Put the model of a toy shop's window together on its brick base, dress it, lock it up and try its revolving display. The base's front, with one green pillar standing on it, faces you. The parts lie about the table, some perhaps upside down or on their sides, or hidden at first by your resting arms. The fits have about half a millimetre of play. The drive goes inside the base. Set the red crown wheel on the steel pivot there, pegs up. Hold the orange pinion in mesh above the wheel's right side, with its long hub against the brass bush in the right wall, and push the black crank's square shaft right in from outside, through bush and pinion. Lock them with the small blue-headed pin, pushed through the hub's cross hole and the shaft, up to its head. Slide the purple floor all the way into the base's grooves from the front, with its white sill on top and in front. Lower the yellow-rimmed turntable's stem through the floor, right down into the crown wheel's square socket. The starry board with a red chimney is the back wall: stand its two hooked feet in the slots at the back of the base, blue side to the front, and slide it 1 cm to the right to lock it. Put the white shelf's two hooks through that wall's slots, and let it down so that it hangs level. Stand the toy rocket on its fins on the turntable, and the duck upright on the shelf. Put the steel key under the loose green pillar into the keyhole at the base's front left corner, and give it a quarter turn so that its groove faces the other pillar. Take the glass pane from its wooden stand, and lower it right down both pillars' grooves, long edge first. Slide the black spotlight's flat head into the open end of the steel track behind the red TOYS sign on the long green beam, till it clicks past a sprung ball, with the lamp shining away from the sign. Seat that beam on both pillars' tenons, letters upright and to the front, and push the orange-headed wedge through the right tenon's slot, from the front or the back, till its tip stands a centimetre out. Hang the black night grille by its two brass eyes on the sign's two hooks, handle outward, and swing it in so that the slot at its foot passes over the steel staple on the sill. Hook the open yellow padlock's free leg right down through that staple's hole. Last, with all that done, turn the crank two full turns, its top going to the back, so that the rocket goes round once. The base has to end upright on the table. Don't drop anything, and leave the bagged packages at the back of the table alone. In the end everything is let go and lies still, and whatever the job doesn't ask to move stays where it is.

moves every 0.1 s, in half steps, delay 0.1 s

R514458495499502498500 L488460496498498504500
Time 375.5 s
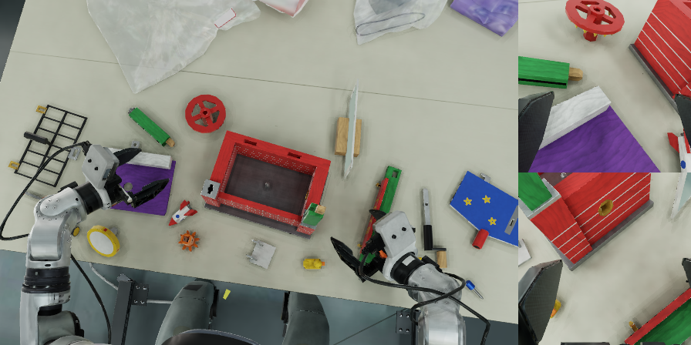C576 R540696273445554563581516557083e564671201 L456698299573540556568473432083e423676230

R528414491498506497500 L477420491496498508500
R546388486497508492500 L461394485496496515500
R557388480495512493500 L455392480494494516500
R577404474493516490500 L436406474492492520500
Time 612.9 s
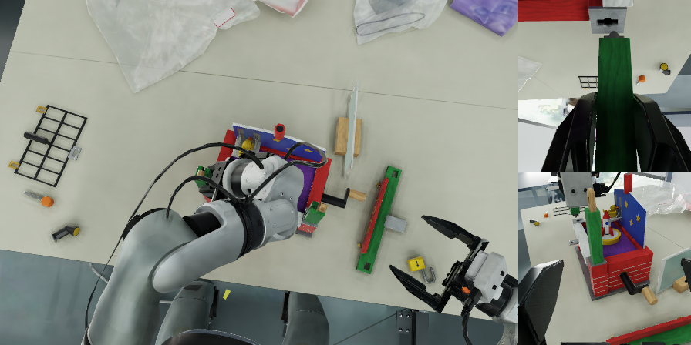C576 R553664263419513558558500581082e571631206 L479672287440578519470500405022e479615255

L504502502
hold
hold
hold
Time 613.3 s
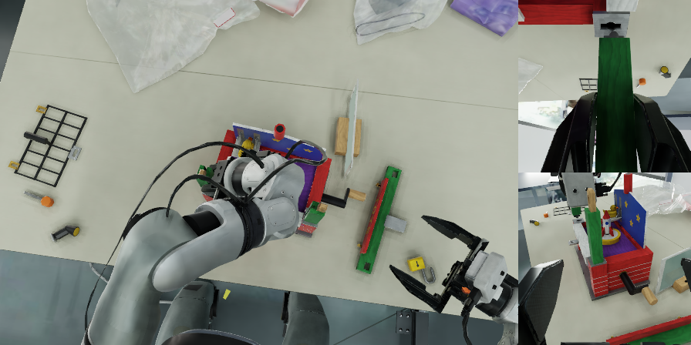C576 R553664263419513558558500581082e571631206 L480672287441579519470501404022e480616256

hold
L501500502503498501490
L501502502
L499504503
L499508503
L499506503
hold
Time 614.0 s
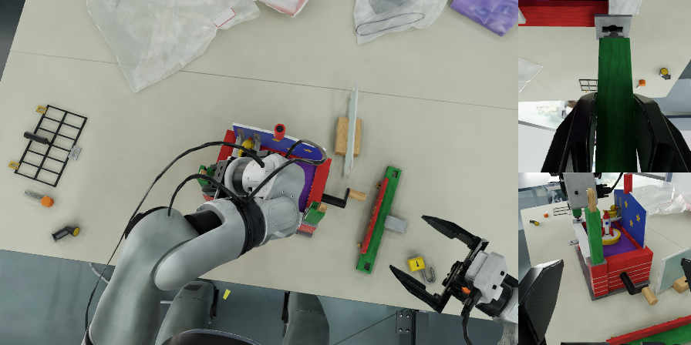C576 R553664263419513558558500581082e571631206 L480674287441579519471501404022e480616256

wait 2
L500502500
L498502501
L498506501
L500508500499500503490
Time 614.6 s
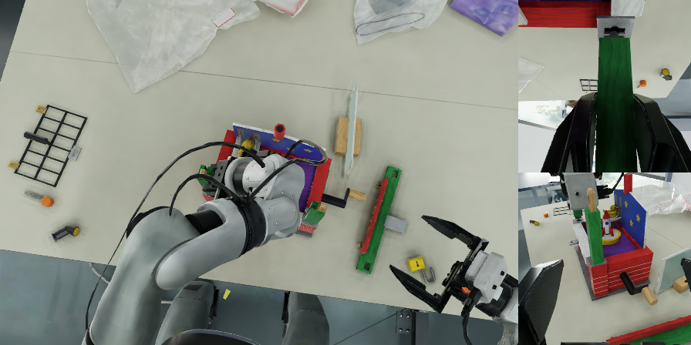C576 R553664263419513558558500581082e571631206 L480674287441579519471502404022e480617256

L500508500
L500508500
L498510501
L500512500
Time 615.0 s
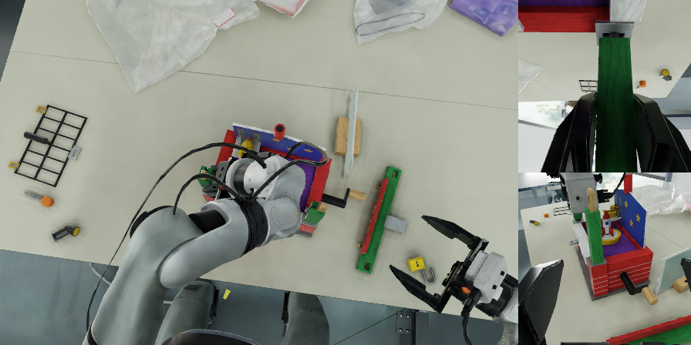C576 R553664263419513558558500581082e571631206 L480675287440578519471501404022e481618257

L502514499
L502516499
L500512500
L500508500
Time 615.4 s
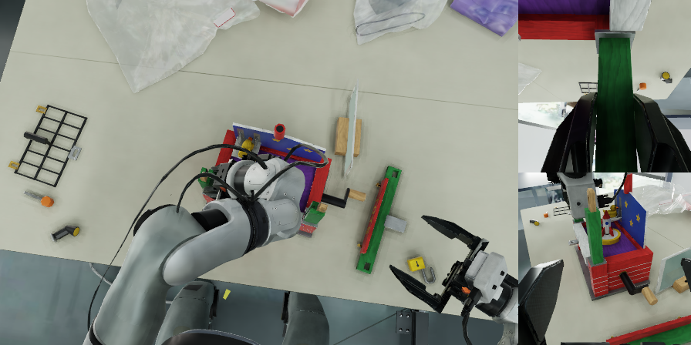C576 R553664263419513558558500581082e571631206 L480677287440578519472502404022e481619257

L500500500
L500500500500500500490
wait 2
L500502500500510500490
L501502502498520501490
L501502502499528503490
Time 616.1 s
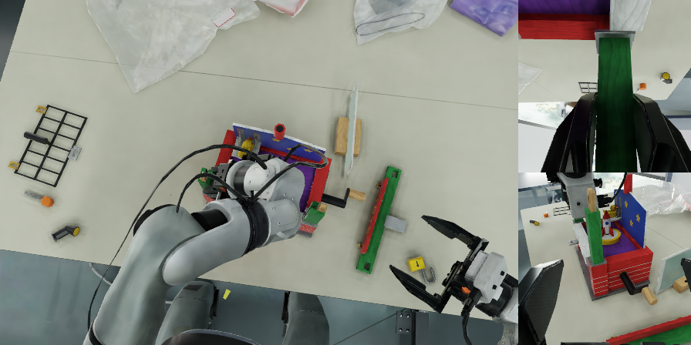C576 R553664263419513558558500581082e571631206 L480677287440578520470502405022e481619257

L501502502499532503490
L500502500499532503490
L500502500499532503490
L500502500499532503490
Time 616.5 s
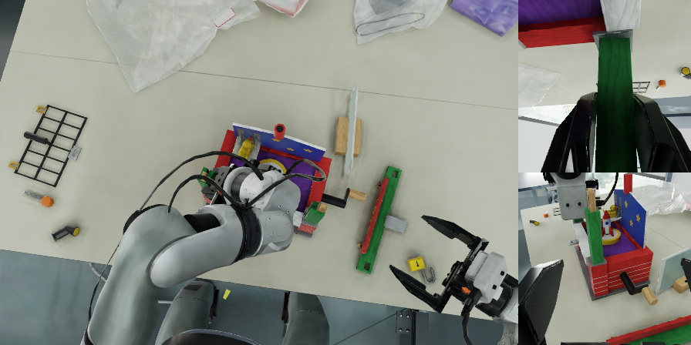C576 R553664263419513558558500581082e571631206 L480677288445577531453501412022e478616257

L501502502498532501490
L500504500498532501490
L502504499500532500490
L502502499501532502490
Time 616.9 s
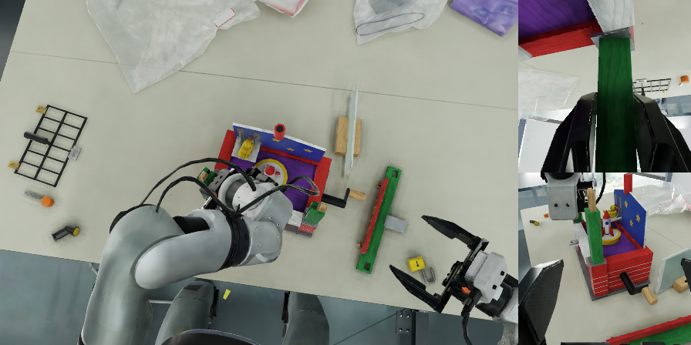C576 R553664263419513558558500581082e571631206 L480677288451578540438502422022e475613256

L502502499499532503490
L502504499499532503490
L502504499498532501490
L502504499498532501490
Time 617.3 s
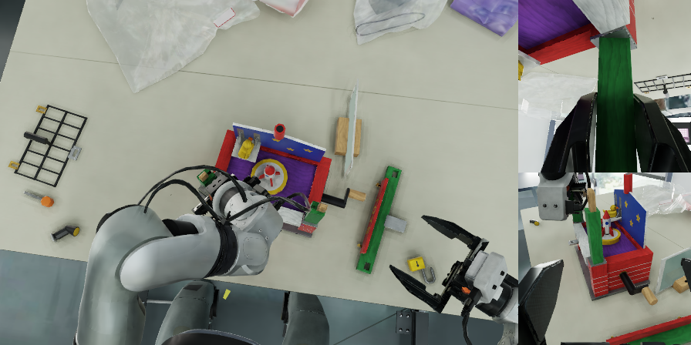C576 R553664263419513558558500581082e571631206 L480677288459577548426502433022e473611256

L502504499498534501490
L502504499499534503490
L502504499499534503490
L502504499499532503490
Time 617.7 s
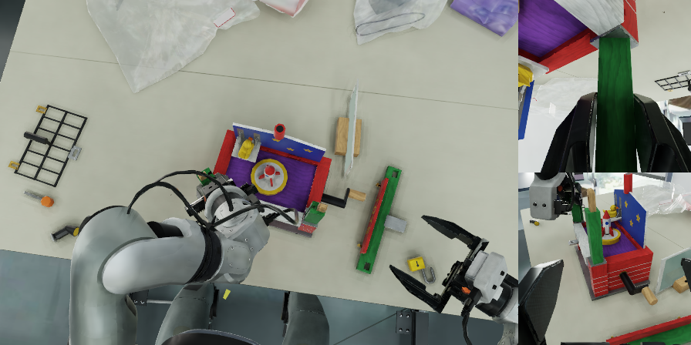C576 R553664263419513558558500581082e571631206 L480677289468577555415502448022e469609255

L502504499498532501490
L502504499498532501490e473496504
L503504498501532502490e473498504
L503504498501532502490
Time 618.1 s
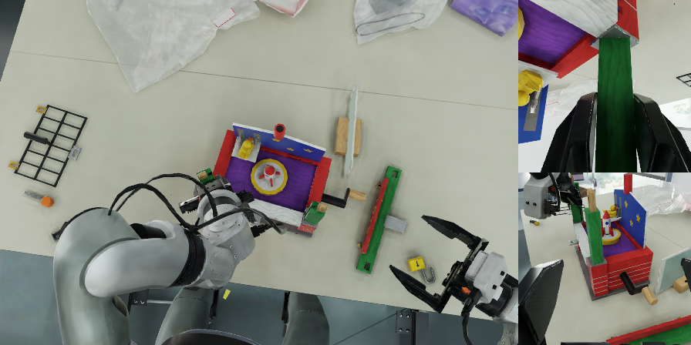C576 R553664263419513558558500581082e571631206 L480677289478578559407502463022e466608255

L502504499501532502490
L503504498498534501490
L503504498498534501490
L503504498499532503490
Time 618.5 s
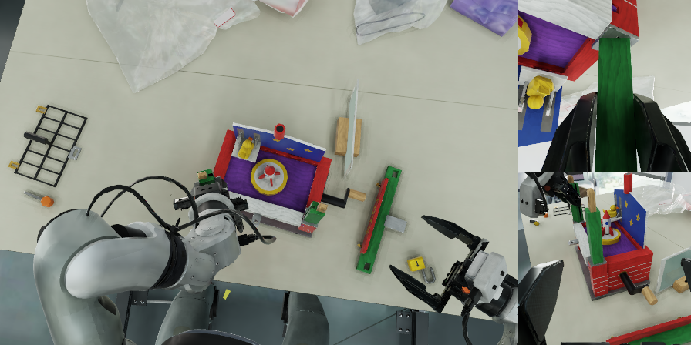C576 R553664263419513558558500581082e571631206 L481677289489577562402502480022e461607254

L502504496499532503490
L501504497499532503490e463504503
L501504497500532500490e456508506
L502504499501532502490
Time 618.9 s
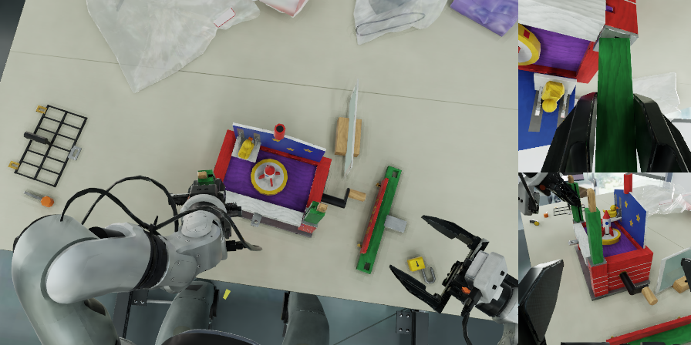C576 R553664263419513558558500581082e571631206 L481677290500578563400503498022e457606253

L502504496501532504490
L502504496499532503490e461508500
L501504497499532503490e451514502
L502504496499532503490
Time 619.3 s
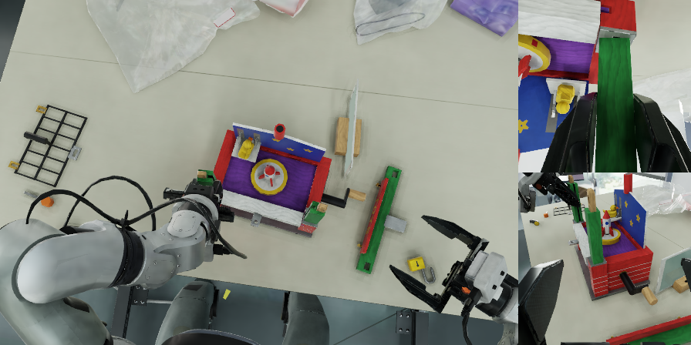C576 R553664263419513558558500581082e571631206 L481677290512577562401503515022e450607253

L502504496501534504490
L502506496501522504490
L501504497499512503490
L501504497e495506503
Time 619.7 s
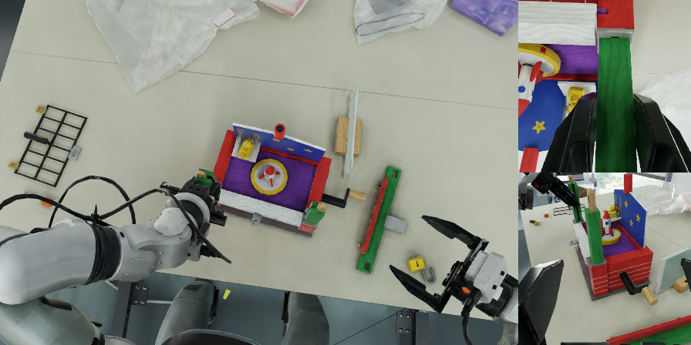C576 R553664263419513558558500581082e571631206 L481677290519577561404502528022e444608252

L501504497
L501504497
L501504497
L501504497
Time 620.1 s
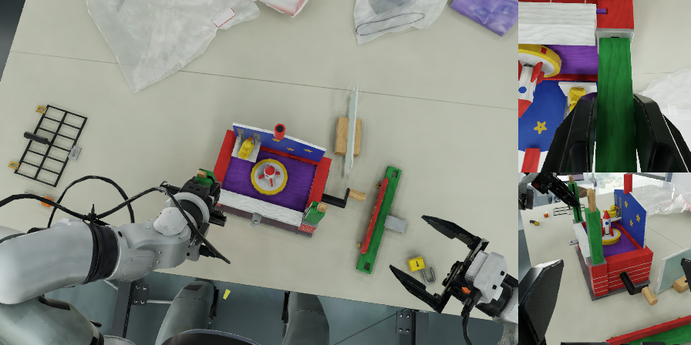C576 R553664263419513558558500581082e571631206 L481677290520577561404502528022e444608252

L501504497
L501504497500500500514
L500502500500500500514
L499502498500500500512
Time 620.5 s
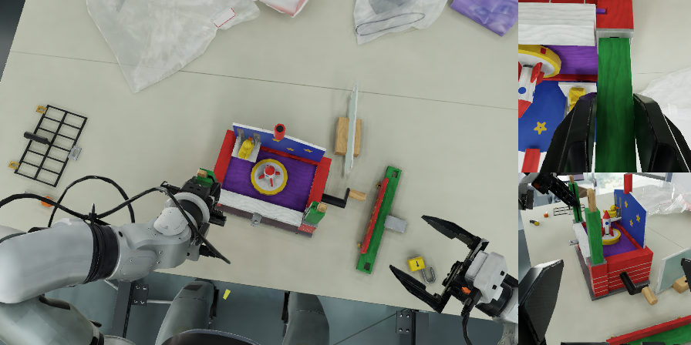C576 R553664263419513558558500581082e571631206 L481678290519577561404502528033e443609253

Le488508503
L503498498e488508503
L508498497
L506496498
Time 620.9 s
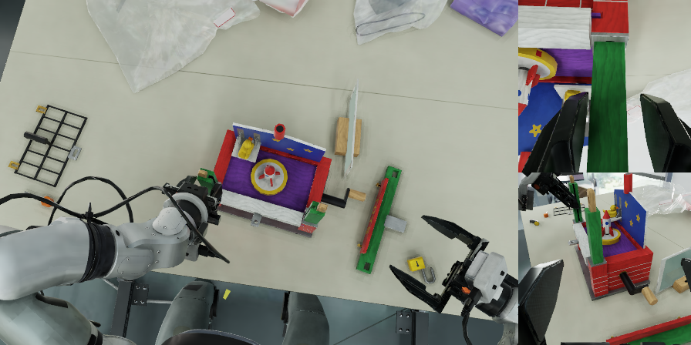C576 R553664263419513558558500581082e571631206 L481678290519577561404502528035e442610253

hold
hold
hold
hold
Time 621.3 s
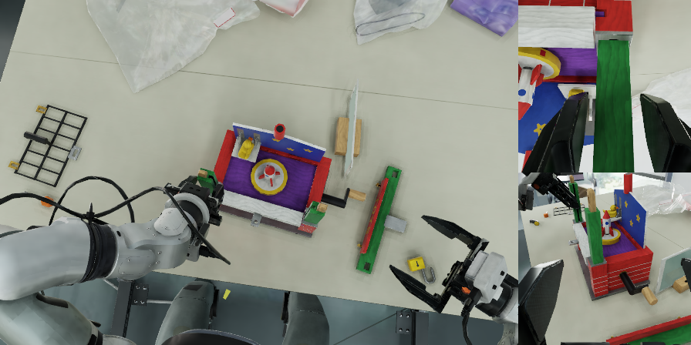C576 R553664263419513558558500581082e571631206 L481678290519577561404502528035e442610253

hold
hold
R499496513491514497460 L498490489
R498492526484526494460 L494478480
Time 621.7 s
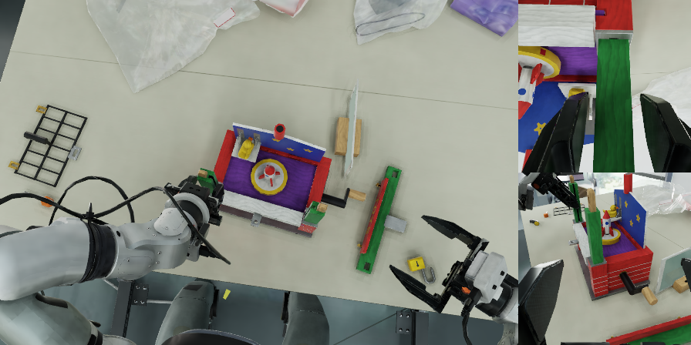C576 R553664263420513559559501580076e571631205 L481677290519577561404502528035e442609252

R491494540477534491466 L492468474
R486498553476534490485 L488468472e455508473
R482502566474534491495 L486476476492496498500e446520478
R483504575474534491500 L491480480490498492500
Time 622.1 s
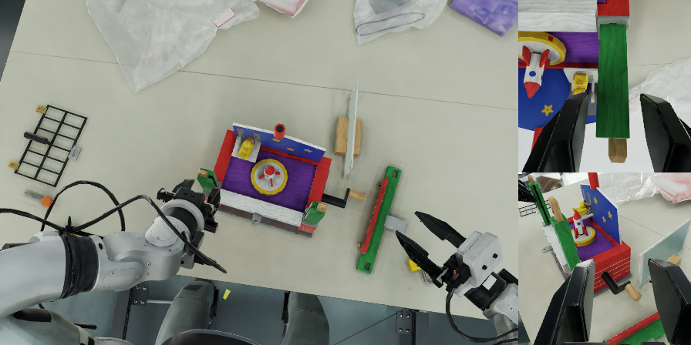C576 R553662271435524572575506566036e569627202 L480671286520576562404503528035e436609248

R482508580476534490500 L491488484486502490500
R482510583478532489500 L490488490483500482500
R485508559483522492500 L490496492484498487500e460536488
R487508560484522491500 L490498492483498485500e462542490
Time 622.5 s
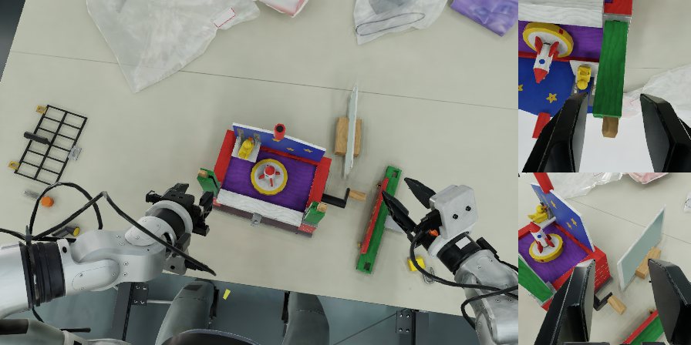C576 R549664286453539579588510547036e570628206 L478668284527578556405514527035e427614243

R490508567484526491500 L493494493484500484500
R487506562485522493500 L497486495489502483500
R494510562485526493500 L497492492486502483540
R496516568484528491500 L496490491482500481540
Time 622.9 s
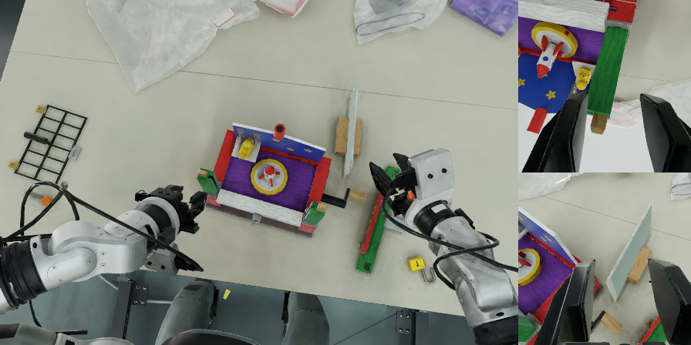C576 R548667296466549580594509533036e571632216 L477667283534579550406524526048e421620241

R490512560488524493500 L495492493483500482535
R497516560487528492500 L493492490482500481515
R498522564486530490500 L492490488479500476506
R494516555488524493500e476534565 L494490492481498479500
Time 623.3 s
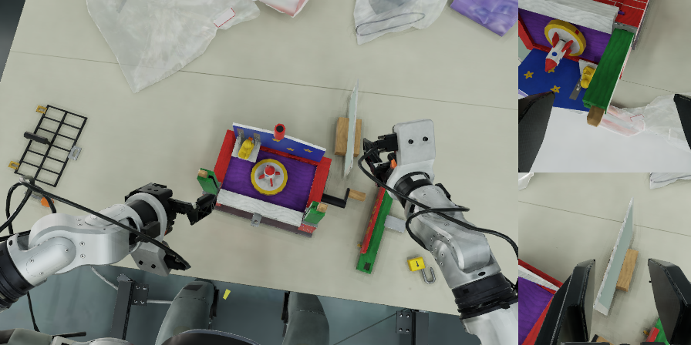C576 R546671305479557579598508520036e569635226 L475666282542579544409535523082e419623238

R503528547487528492500e471540561 L495488489480500477500
R500528553489530491500 L494486487476500473500
R496510547494522492500 L495486489481500476500
R504520534492522491500 L498488489480502477500
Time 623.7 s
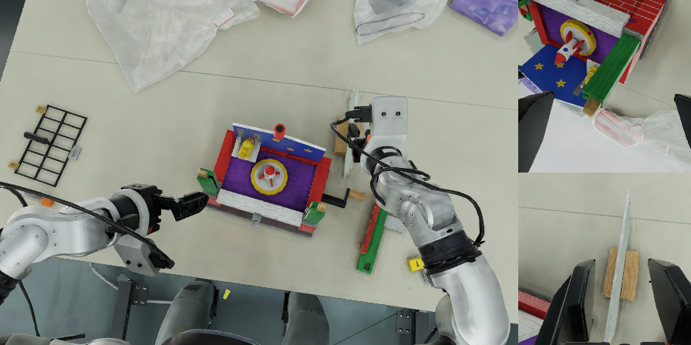C576 R543680315495567574600505503036e563642239 L473664281553577536416551517082e416627235

R507528524492522491500 L498488489483502478500
R493534524491520494500e460536537 L496486491481500476500
R501518519497516495500e471534525 L499488491485500481500
R501496516501508497500 L498486489480500477500
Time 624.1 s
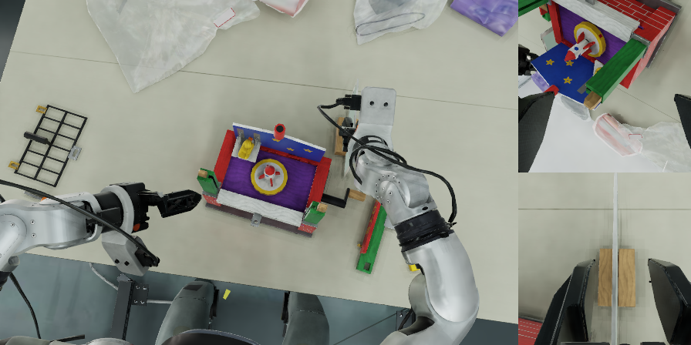C576 R544688317505572569600501491036e558645244 L472662280560574530421560513082e415629234

R505478514505502497500 L494482487474500469500
R497480509 L497484488480500475500
R491480508506498498500 L498484489481500476500
R491480508506498498500e492514503 L499484488481500476500
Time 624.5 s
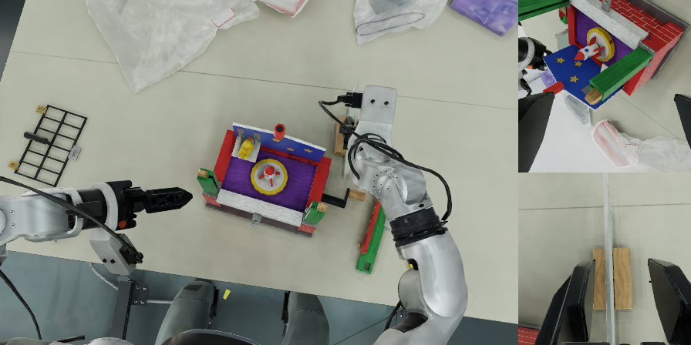C576 R546689318508573568599500487036e556648246 L470661279569569523429570506082e415630234

R490480510506496498500e492518503 L496482491479500473500
R493484507 L498480489481500472500
R502488503 L496480491481500472500
L498478489481500472500
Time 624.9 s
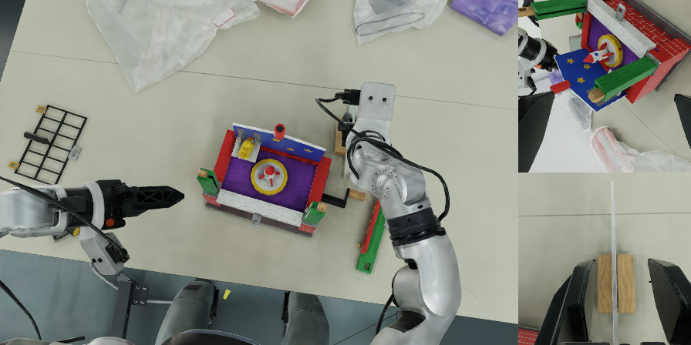C576 R545686319508571570599500489036e555650246 L468659278578560517439579496082e415631233

L500482493485500479500
L505484497493502486500
L506488498497502492500
R500504500 L506492498
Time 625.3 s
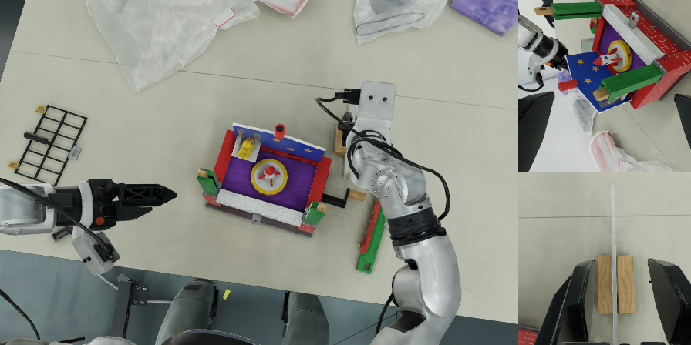C576 R545686319508571570599500489036e555650246 L468658277582555514445583492082e415631234

L506494498
L506494498
L504492499
L504494499
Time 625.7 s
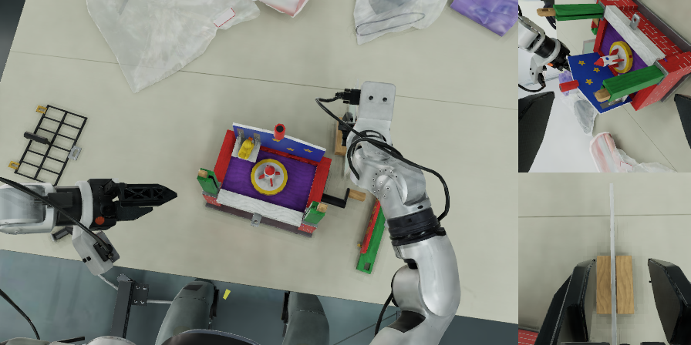C576 R545686319508571570599499489036e555650246 L468658277583554513446584492082e415631234

L503496501
hold
hold
hold
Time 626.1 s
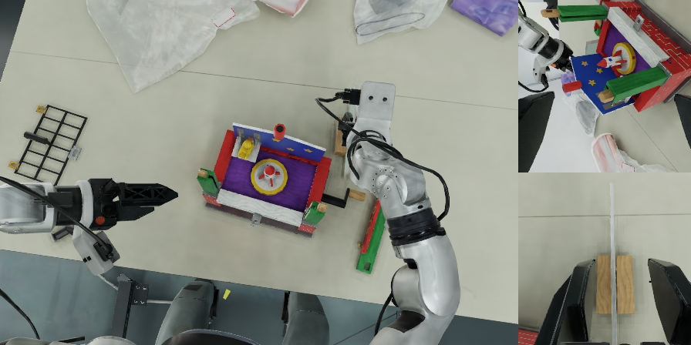C576 R545686319508571570599499489036e555650246 L469657277583554513447584492082e415631234

hold
R500520510501502502494
R500538522501502502494
R504544527
R511538526
R510524525
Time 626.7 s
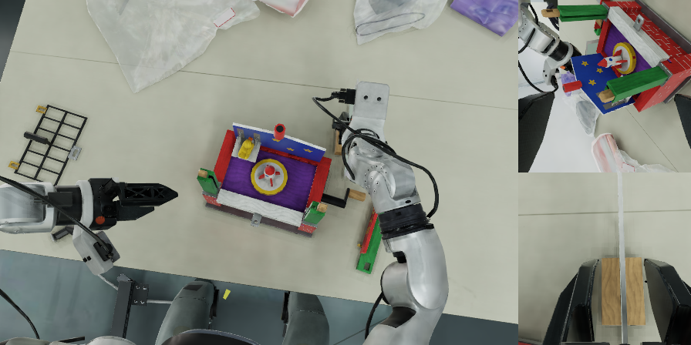C576 R544692322507571570599502489030e552652248 L469657277583554513447584492082e415631234

R510518522
R509510513
R507502507
R505496504
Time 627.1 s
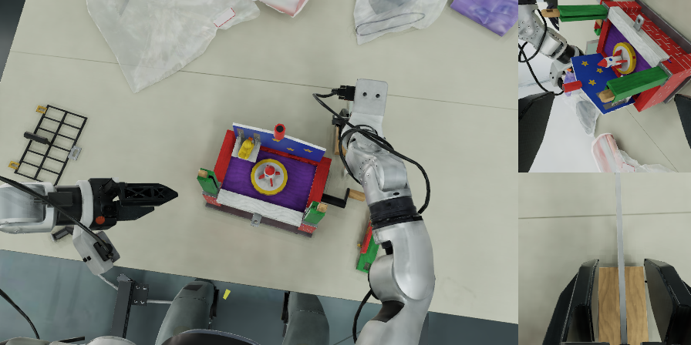C576 R545696324508571570599501488030e548652250 L469657277583554513447584492082e415631234

R502496503
R501496504502500499470
R502496503502500499470
R501496502502500499483
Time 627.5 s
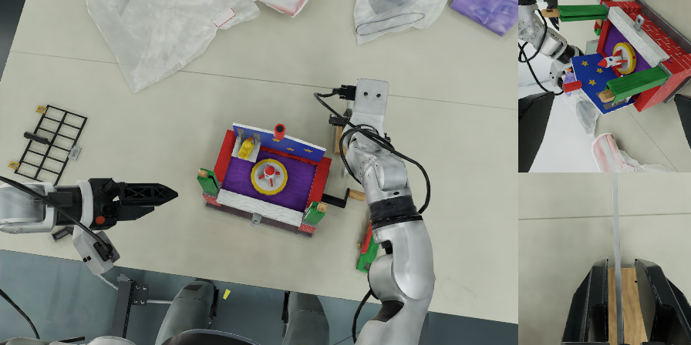C576 R545696325508571570599501488003e548652250 L469657277583554513447584492082e415631234

hold
hold
hold
R503454501
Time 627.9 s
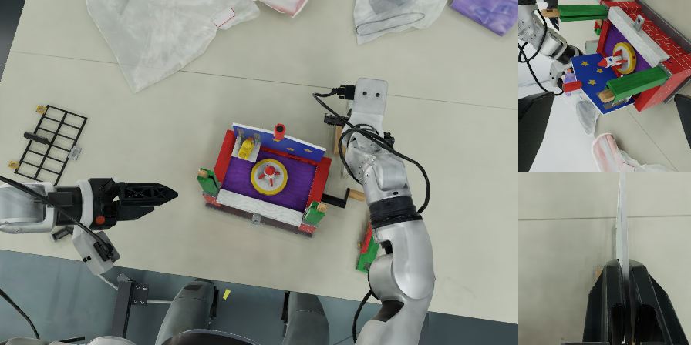C576 R545696325508571570599501488003e548651250 L469657277583554513447584492082e415631234

R501410502
R499422498
R493466497
R495500496
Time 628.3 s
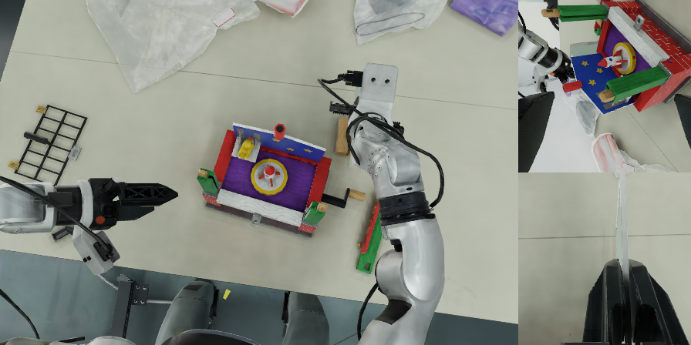C576 R545684325509570571599500488003e549647251 L469657277583554513447584492082e415631234

hold
R497498499
R497498499
R496498501
hold
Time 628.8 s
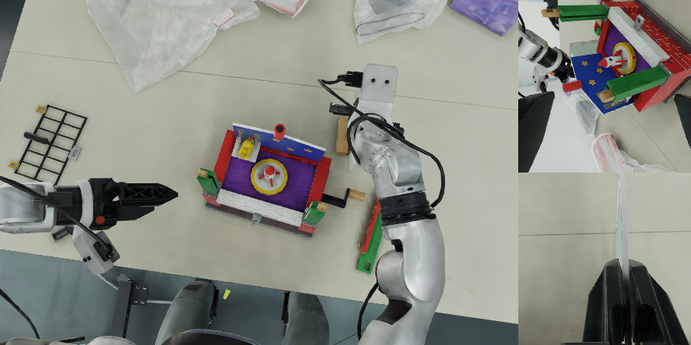C576 R545685325508571570599500488003e550646251 L469657277583554513447584492082e415631234

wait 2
R491456494500486500498
R485412486500472500498
R472386473500460500498
R461394464497458499498
